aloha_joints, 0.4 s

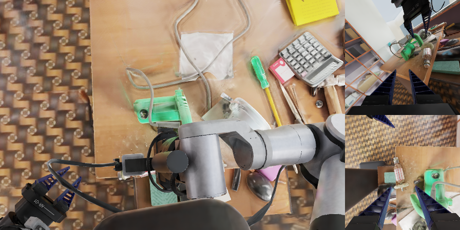R joints -46 -38 55 -135 -49 93 -87, 224 -12 131, 8 35 -93, 100 -7 5, 66. L joints 7 60 -52 -80 17 -65 110, 223 197 96, 58 -82 -1, -71 -50 -51, 38. Camera 172 -39 1012, 17 -3 -99, -17 -99 0
[0.116, 1.047, -0.911, -1.394, 0.298, -1.129, 1.914, 0.37, -0.794, -0.657, 0.955, -2.362, -0.862, 1.631, -1.522, 0.64]

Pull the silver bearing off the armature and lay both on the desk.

[0.071, 0.993, -0.944, -1.246, 0.215, -1.245, 1.929, 0.37, -0.864, -0.578, 1.057, -2.227, -0.877, 1.598, -1.589, 0.64]
